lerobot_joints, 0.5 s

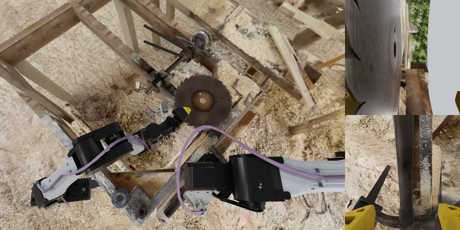R joints 85 88 82 -81 -4 -42, 12 -127 180, -7 7 -100, 79 61 -1, 63. L joints -64 145 64 80 -5 -90, 261 -108 28, 51 -86 -2, 1 -3 100, 94. Camera 55 6 722, 29 -8 -96, -10 -99 5
{"right_j1.pos": 85.2, "right_j2.pos": 87.6, "right_j3.pos": 82.5, "right_j4.pos": -81.3, "right_j5.pos": -3.9, "right_j6.pos": -42.4, "right_grip.pos": 66, "left_j1.pos": -64.2, "left_j2.pos": 145.0, "left_j3.pos": 63.7, "left_j4.pos": 80.0, "left_j5.pos": -4.5, "left_j6.pos": -89.8, "left_grip.pos": 100}

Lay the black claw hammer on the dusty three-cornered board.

{"right_j1.pos": 85.3, "right_j2.pos": 86.9, "right_j3.pos": 82.4, "right_j4.pos": -81.5, "right_j5.pos": -3.9, "right_j6.pos": -42.0, "right_grip.pos": 66, "left_j1.pos": -62.3, "left_j2.pos": 144.1, "left_j3.pos": 62.9, "left_j4.pos": 79.9, "left_j5.pos": -2.5, "left_j6.pos": -89.7, "left_grip.pos": 100}
